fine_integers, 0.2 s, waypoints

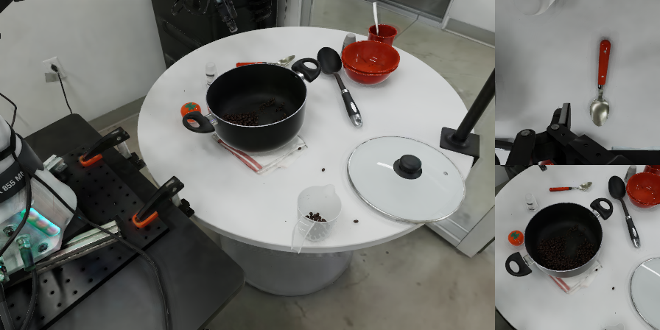R 689 223 141, 22 -27 -94, 69 72 -5, 84. Camera 54 -478 589, 45 48 -75, 70 -71 -4
68924,22296,14093,10464,26174,-2502,8400

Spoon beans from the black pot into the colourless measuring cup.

done
